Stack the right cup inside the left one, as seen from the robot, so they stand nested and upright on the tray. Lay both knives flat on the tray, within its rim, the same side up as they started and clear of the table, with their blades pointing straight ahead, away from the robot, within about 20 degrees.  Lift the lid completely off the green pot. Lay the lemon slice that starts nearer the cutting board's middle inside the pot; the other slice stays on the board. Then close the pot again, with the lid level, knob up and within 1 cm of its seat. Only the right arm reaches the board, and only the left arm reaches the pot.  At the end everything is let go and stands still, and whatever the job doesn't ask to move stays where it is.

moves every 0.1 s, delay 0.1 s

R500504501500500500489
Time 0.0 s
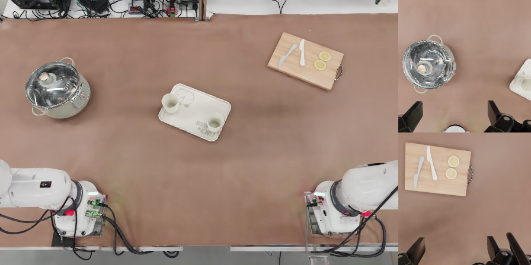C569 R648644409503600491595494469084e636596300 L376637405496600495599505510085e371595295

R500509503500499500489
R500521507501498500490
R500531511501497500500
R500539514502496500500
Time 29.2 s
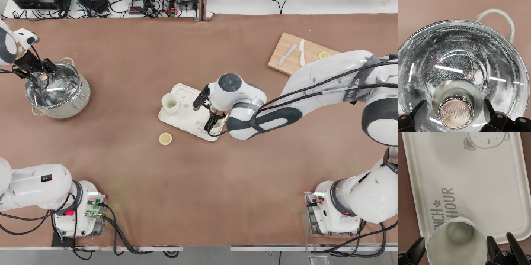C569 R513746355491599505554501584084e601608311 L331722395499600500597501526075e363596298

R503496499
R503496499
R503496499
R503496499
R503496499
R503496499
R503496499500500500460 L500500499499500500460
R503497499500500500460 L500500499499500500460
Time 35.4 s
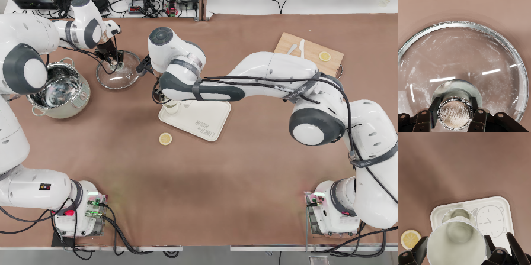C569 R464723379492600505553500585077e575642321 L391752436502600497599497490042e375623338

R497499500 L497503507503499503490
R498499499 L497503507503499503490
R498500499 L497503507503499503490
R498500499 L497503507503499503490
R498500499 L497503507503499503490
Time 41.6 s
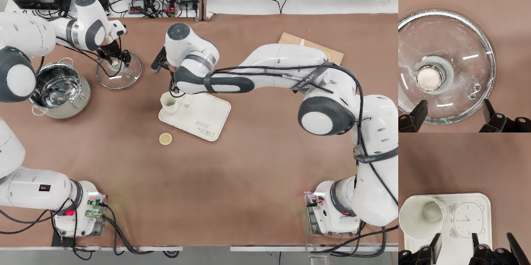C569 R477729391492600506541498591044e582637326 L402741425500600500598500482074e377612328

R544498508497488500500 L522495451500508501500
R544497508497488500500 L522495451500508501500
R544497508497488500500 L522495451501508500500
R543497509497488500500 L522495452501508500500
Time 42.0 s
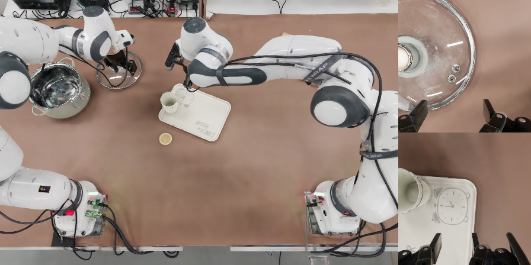C569 R489731397493600505530498595044e590632329 L409742414500600500597500475074e379608323

R543497509497488500500 L521495452501508500500
R542497509497489501500 L521495452500508501500
R541497509497489501500 L521495452500507501500
R541496509497489501500 L521495453501507501500
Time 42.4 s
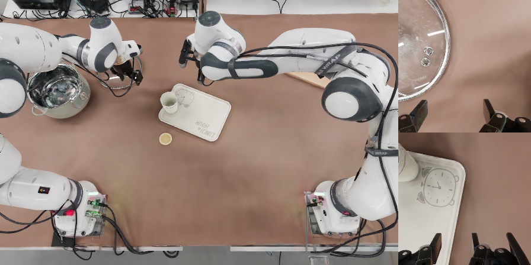C569 R502732404494600504518497598044e596629331 L417743403500600499594500467074e380605317

R541496509497489501500 L521496454501507500500
R540496509497489501500 L520496454501507500500
R541496510497488501500 L520496453501507500500
R542497511497488501500 L521495452501507500500
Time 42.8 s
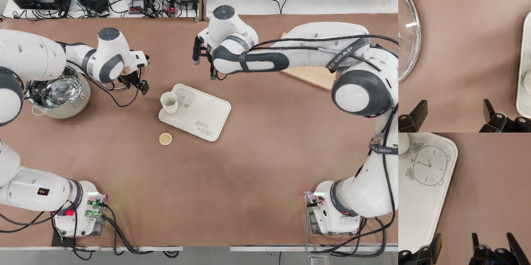C569 R514732410495600503507498600044e602626333 L425744391500600499592500460074e382603313

R539496510497489501500 L519495454501507501500
R539496510497489501500 L520495454501507501500
R539496511497489502500 L520495454501507501500
R537496509497489502500 L518495456501507500500
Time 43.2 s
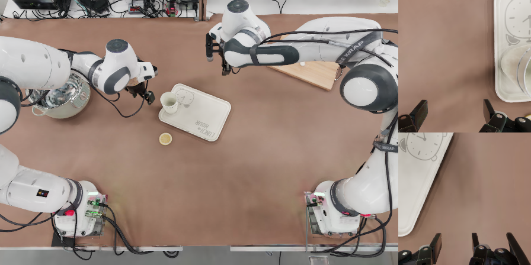C569 R527733416496600502496498600044e608625335 L432745380500600499589500454074e384601308

R538496510497489502500 L518496456501507500500
R539496511497489501500 L518496455501507500500
R537496510498489501500 L517496457501506500500
R538496510498489501500 L519495456501506500500
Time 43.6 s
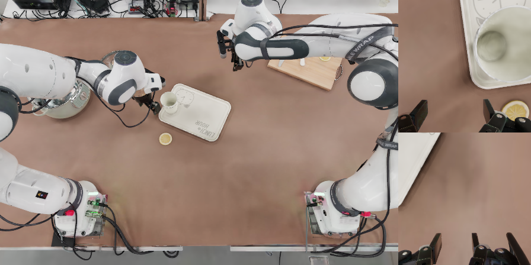C569 R539734423497600501485499599044e613625336 L440746368500600499585499447074e385599304

R539496511498488501500 L519495455501506500500
R537496510498489501500 L518495458501506500500
R539496512498489501500 L518496457502506500500
R540497512498488501500 L518497457502506500500
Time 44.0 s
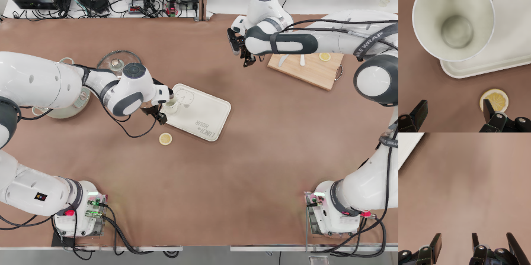C569 R551735429497600500474499596044e618625338 L448746357500600499581499441074e387598301

R537497511498489500500 L516498459502506501500
R538498512498488500500 L513504464501506501500
R539499513498488500500 L509510470501505501500
R537500513498488500500 L506515476501504500500
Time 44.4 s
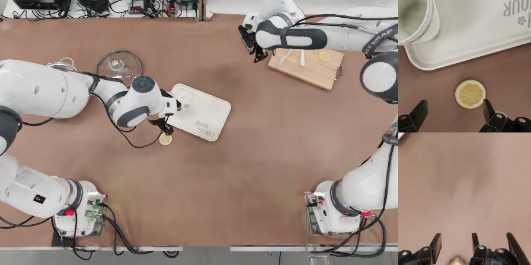C569 R563735435497600501463498593044e623625339 L454748346500600499577500436074e390598299

R538501515497489500500 L503517484
R538501516497489499500 L501519489
R537502518498489499500 L500515493
R536503521498488500500 L499511496
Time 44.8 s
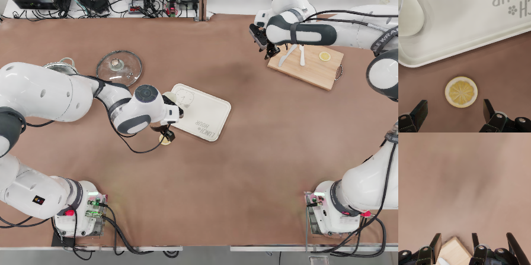C569 R575735439498600500453499588044e628625339 L456751342500600500575500434074e391599300

R536504523498488500500 L498506497
R537505523498488500500 L498503498
R537505524498489500500 L499502499
R537505524498489500500 L499502498
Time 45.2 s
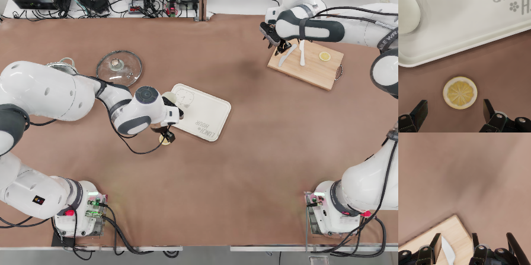C569 R587735445499600501443499582044e632627341 L456753341500600500575500434074e392600302

R537505525498489500500 L499502498
R537505525498488500500 L499502498
R537505525498488500500 L499502498
R537506525498488501500 L499502498
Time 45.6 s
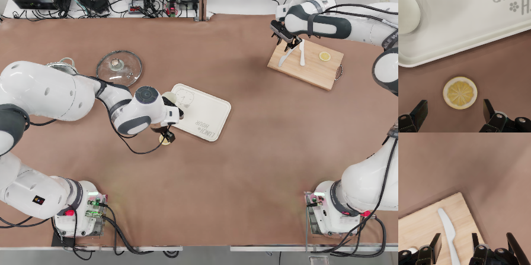C569 R599736451500600501434500575044e636630343 L456753341500600500575500434074e392600302

R536507524498489501500 L499502498
R532508522498491501500 L499502498
R526508519498492500500 L499501499
R518511514498494500500 L499501499
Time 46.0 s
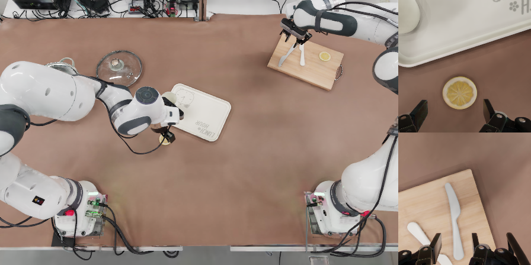C569 R610738457500600501427500568044e639634346 L456753341500600500575500434074e392600302

R511513510498496500500
R507514507498497501500
R505514506498497501500
R505512506499497501500
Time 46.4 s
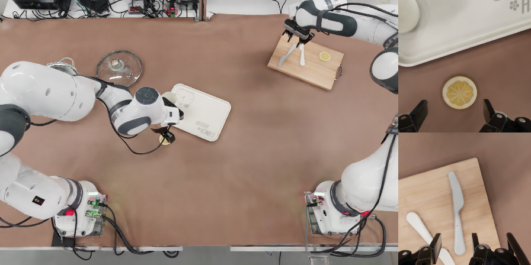C569 R613741459501600501425500566044e640638347 L456753341500600500575500434074e392600302

R504509506
R503508505
R502509506
R502510506
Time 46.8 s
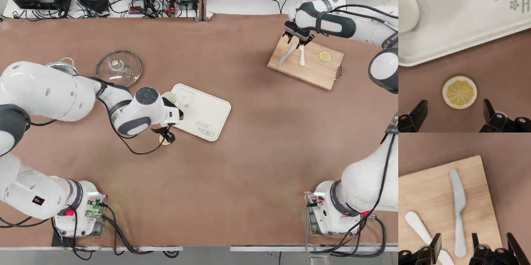C569 R614743459501600500424501565044e641639348 L456753341500600500575500434074e392600302

R501509506
R501507506
R501505506
R501503506
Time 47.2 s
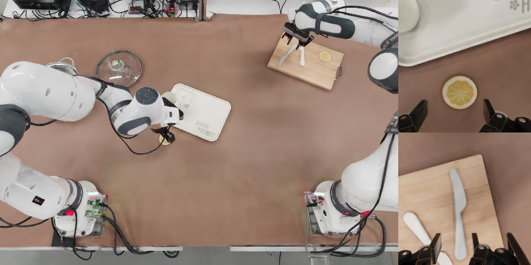C569 R614745459501600500424501565044e641640348 L456753341500600500575500434074e392600302

R501503506
R501503506
R501502504
R500501502
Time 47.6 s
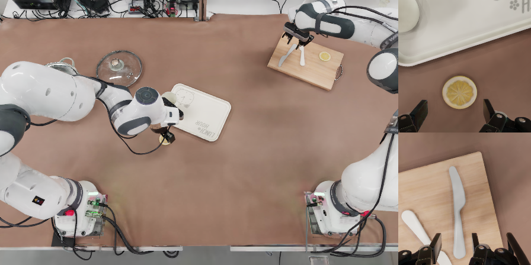C569 R615746461500600500423500564044e641641349 L456753341500600500575500434074e392600302

hold
hold
hold
R498499499
R498500499
R498500498
R499500498
R499500498
R499500498
R499500498
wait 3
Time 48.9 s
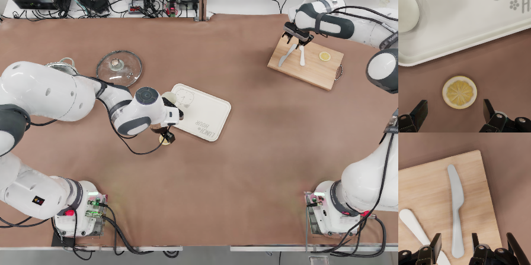C569 R615746461500600500423500564044e641642349 L456753341500600500575500434074e392600302

hold
hold
hold
hold
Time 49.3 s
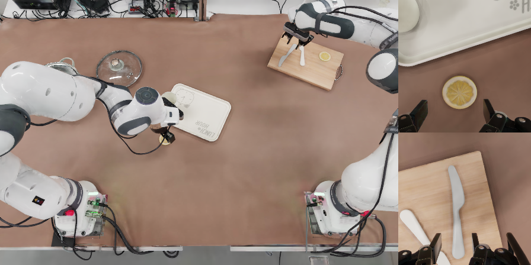C569 R615746461500600500423500564044e641642349 L456753341500600500575500434074e392600302

R501503500 L500503500
R502506500 L502507500
R502513500 L502513499
R503518501 L504520499
R502521502 L504524498
R501520504 L504525497
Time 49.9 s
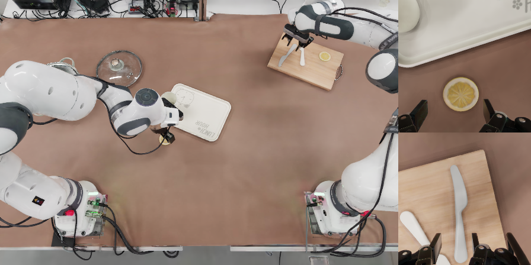C569 R615749460500600498423501564044e641643350 L455756341500600501575501434074e393601303

R500515506 L505521498
R500512507 L505517500
R500510507 L506514502
R500508507 L507511503
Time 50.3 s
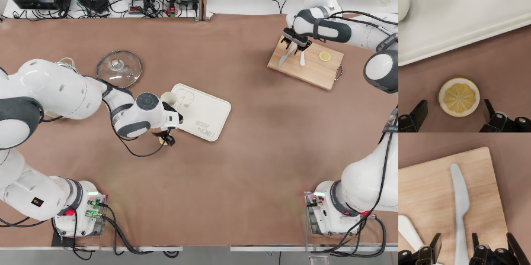C569 R616754459500600498423501564044e642646351 L455761340500600500575500434074e395603307

R500508506 L507511503
R501508506 L507511502
R501508506 L506512502
R501509507 L506512502
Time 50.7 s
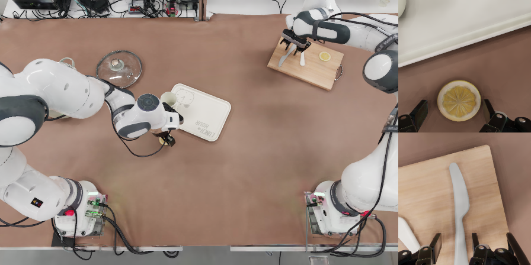C569 R615756459499600498423501564044e642647351 L455763340500600500575500434074e396604309

R501507507 L506510502
R501505507 L506507502
R501503507 L506505502
R501502507 L506505502
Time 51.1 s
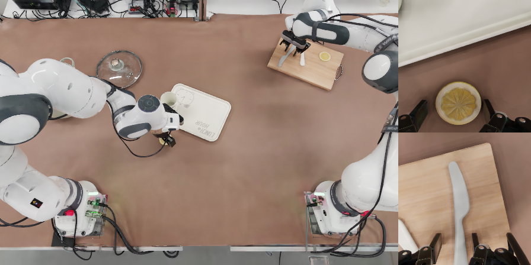C569 R615757459499600498423501564044e642648351 L455765340500600500575500434075e397605310

R501502505 L505505502
R500501503 L505505502
R499501502 L505505502
R499501502 L505505502
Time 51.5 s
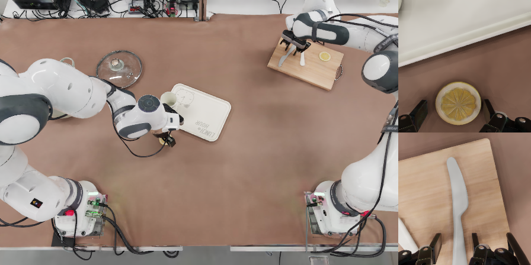C569 R616757460499600499423500564044e642648351 L455765340500600500575500434075e398605310

R499501502 L505505502
R499501502 L505505502
R499501502 L504505501
R499501501 L502505500
L501505499
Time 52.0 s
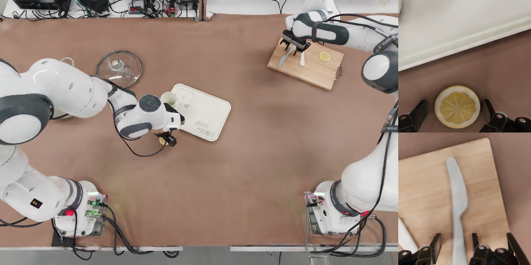C569 R616757461499600499423500564044e642648351 L456765341500600501575500434075e398606310

L501505499
L500505499
L500505499
L500505499
L500501499
L500498499
L500498499
L500498499
L500498499
L500498499
R500501499499501500460 L500498499499500501460
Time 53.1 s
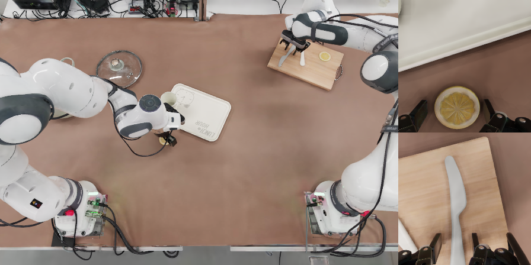C569 R616757461500600500423500563044e641648351 L456765341500600501575500434075e398606310

R500501499499501500460 L500498499499500501460
R500501498499501500460 L500498499500500500460
R500503497499501500472 L495502498499499501460
R500504496499501500483 L495502499499499501460
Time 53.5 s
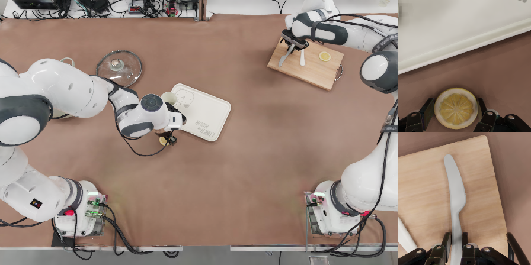C569 R616757462500600501423500563018e641648351 L458764341500600501575501433059e398605310

R500504496499501500483 L495502499499499501460
R500503496499501500483 L495502499
R500504496 L495502499
R500503496 L495502499
R500503496 L495502499
R500504496 L495502499
R500497496 L495496499
R500491496 L495489499
R496477492499504500490 L490474501499498500490
R492463488499507500490 L486459503499497500490
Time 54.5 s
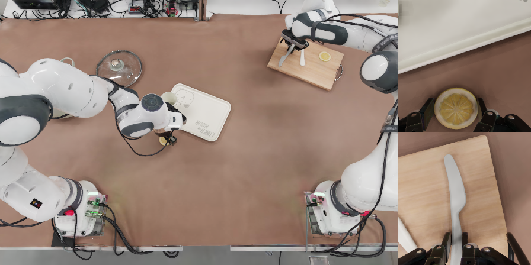C569 R616757462500600501423500564017e641647351 L458763341499600500575501434059e397605309

R482462479498512500490 L474454509501496500490
R474465467498517500490 L462455514502494500490
R468475456497520501490 L452462515503493500490
R466483451497522501490 L447470513502493500490
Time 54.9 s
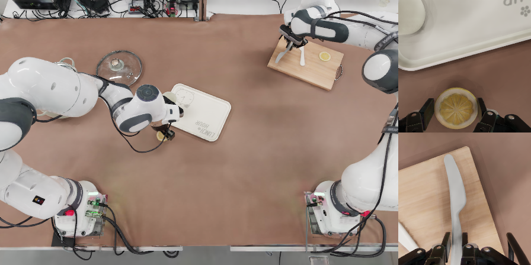C569 R611750461501600502431499572017e639643350 L454755344500600499579499438059e392601304

R467488451497522501490 L446475512502492501490
R469490452498523501490 L448477511502492501490
R471490453498523501490 L449477512502492500490
R472490454499523501490 L449477513502492500490
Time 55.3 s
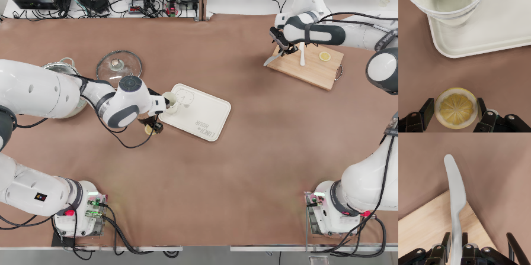C569 R600750450500600500448500585017e636635346 L442750349500600499584500446059e386597298

R473489454499523500490 L449476513502492500490
R474489454499523500490 L449476513502492500490
R474488454499523500490 L450476512502492500490
R474488455499523500490 L450476512502492500490
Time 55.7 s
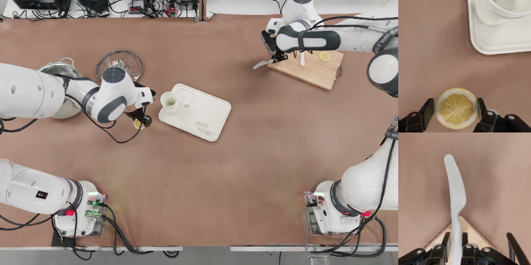C569 R589750441500600500468500595017e632629343 L429746355499600499589500454059e382595292

R474488455499524500490 L450477511502492500490
R474488455499524500490 L451477511501491499490
R474489456499524500490 L452477511501491499490
R475489456500523500490 L452477511502492499490
